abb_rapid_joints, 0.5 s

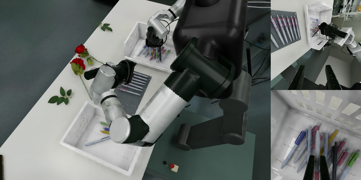R joints -32 -60 54 -100 -28 72 38, 264 -356 59, 12 -32 -94, -94 -35 0, 10. L joints -42 53 -38 -103 109 60 70, 263 39 259, -22 -83 -52, -2 -53 85, 45. Camera 38 609 1007, 19 -52 -84, -94 -35 0
T_ROB_R: MoveAbsJ [-32.0,-60.4,53.9,-99.9,-28.0,71.9,37.6], vmax, fine, tool0;
T_ROB_R: g_MoveTo 9.6;
T_ROB_L: MoveAbsJ [-41.6,53.4,-38.4,-103.0,109.3,59.8,70.2], vmax, fine, tool0;
T_ROB_L: g_MoveTo 44.7;

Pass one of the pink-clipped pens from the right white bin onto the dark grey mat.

T_ROB_R: MoveAbsJ [-32.0,-60.4,53.8,-100.0,-28.1,72.0,37.6], vmax, fine, tool0;
T_ROB_R: g_MoveTo 0.0;
T_ROB_L: MoveAbsJ [-39.4,52.0,-39.0,-106.8,96.5,52.5,61.3], vmax, fine, tool0;
T_ROB_L: g_MoveTo 45.6;
